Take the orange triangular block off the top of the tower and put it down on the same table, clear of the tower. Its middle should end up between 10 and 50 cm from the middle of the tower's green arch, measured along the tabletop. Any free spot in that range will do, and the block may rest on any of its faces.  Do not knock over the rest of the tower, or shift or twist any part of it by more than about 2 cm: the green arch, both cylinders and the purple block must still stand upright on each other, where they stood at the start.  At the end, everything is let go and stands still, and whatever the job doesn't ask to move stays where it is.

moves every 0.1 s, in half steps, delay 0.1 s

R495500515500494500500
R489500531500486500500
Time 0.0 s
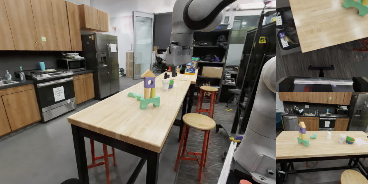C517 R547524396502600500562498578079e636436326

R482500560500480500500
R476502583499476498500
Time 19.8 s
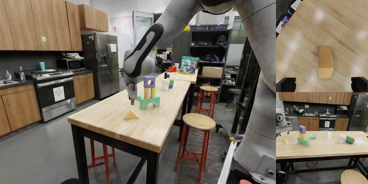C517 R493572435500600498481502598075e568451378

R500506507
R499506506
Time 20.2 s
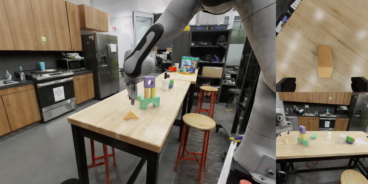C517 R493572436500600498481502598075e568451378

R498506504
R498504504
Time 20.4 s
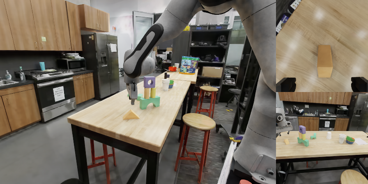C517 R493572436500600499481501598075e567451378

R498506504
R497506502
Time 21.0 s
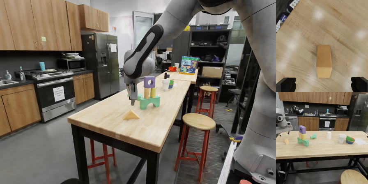C517 R493573436500600499481501598075e567451378

hold
hold
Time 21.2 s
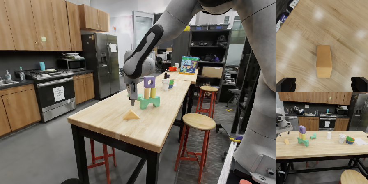C517 R493573436500600500481500598075e567451378

hold
hold
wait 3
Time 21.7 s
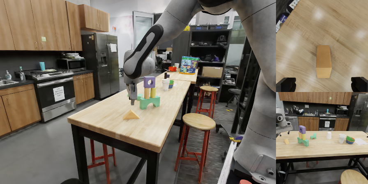C517 R493573436500600500481500598075e567451378

hold
hold
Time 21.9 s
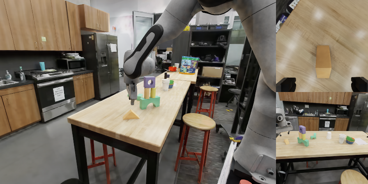C517 R493573437500600500481500598075e567451378

hold
hold
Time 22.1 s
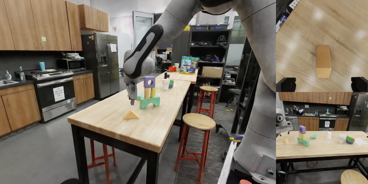C517 R493573437500600500481500598075e567451378

hold
hold
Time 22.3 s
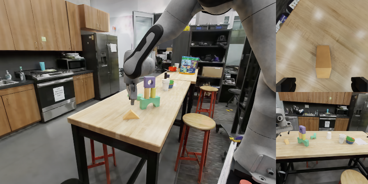C517 R493573437500600500481500598075e567452378

hold
hold
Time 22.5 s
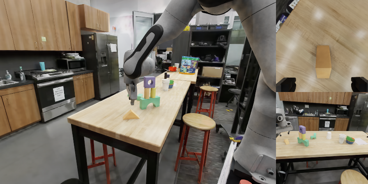C517 R493573437500600500481500598075e567452378

hold
hold
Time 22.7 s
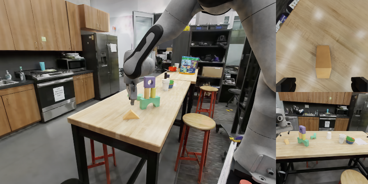C517 R493573437500600500481500598075e567452378

hold
hold
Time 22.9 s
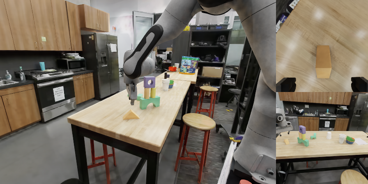C517 R493573437500600500481500598075e567452378

done
